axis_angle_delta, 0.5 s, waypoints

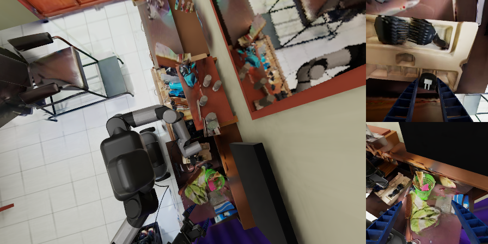R 240 -420 337, 74 30 -60, 37 -93 0, 102. L 321 -62 63, 0 -2 -100, -99 10 0, 38. Camera 300 3 1360, 3 11 -99, 93 -36 -1

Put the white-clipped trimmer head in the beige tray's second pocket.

left position: 0.1 0.2 -1.4; rotation: 0.85 -0.50 -0.14 0.2; gripper: 0.0
